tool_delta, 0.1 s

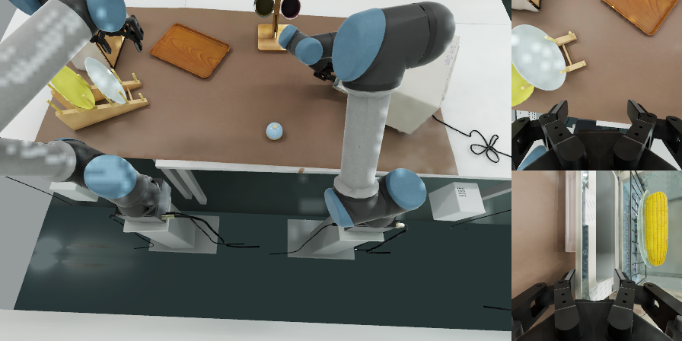R 356 833 742, 82 56 -13, 51 -82 -26, 50. L -377 585 616, 0 100 0, 100 0 10, 80. Camera 897, 2 93 37, 100 -2 0

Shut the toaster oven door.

R505531481500500500501 L500500500500500500499
